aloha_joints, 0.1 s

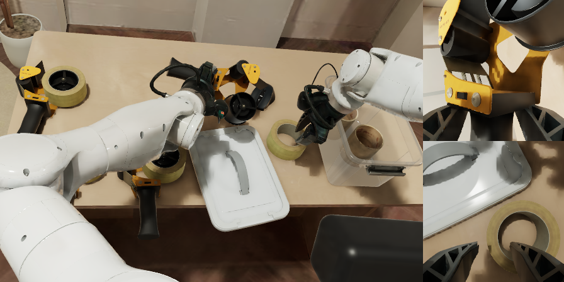R joints 15 -72 -59 -57 74 12 51, 541 -153 107, 4 24 -97, 99 -15 0, 41. L joints 21 -49 5 -85 9 24 -1, 645 97 170, 88 -31 -37, -32 18 -93, 45. Camera -33 203 853, 57 -14 -81, 0 -99 17
[0.360, -0.847, 0.081, -1.479, 0.154, 0.422, -0.012, 0.52, 0.262, -1.249, -1.023, -0.998, 1.295, 0.206, 0.892, 0.48]

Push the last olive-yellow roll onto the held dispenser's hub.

[0.360, -0.847, 0.081, -1.479, 0.154, 0.422, -0.012, 0.00, 0.240, -1.254, -1.023, -0.984, 1.293, 0.199, 0.883, 0.47]
